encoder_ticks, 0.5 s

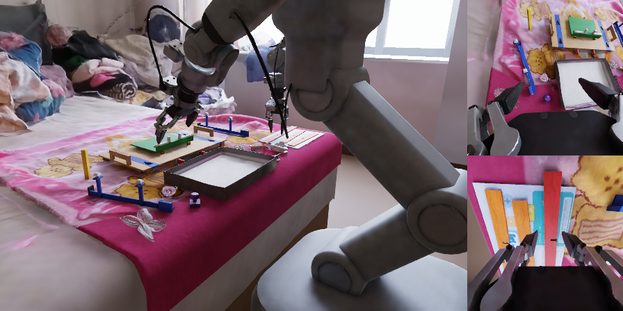R joints -154 -30 75 91 19 -16 -40, 370 -371 32, 0 0 -100, 99 11 0, 51. L joints 150 -42 -72 -139 -73 21 -10, 239 331 198, 57 -15 -81, 2 -98 20, 100. Camera -461 948 466, 59 -73 -33, -78 -63 0
294,1709,2896,3078,2259,1863,1596,51,3756,1572,1231,471,1214,2288,1933,100

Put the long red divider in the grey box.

286,1682,2868,3053,2287,1877,1631,50,3756,1572,1231,471,1214,2288,1933,100
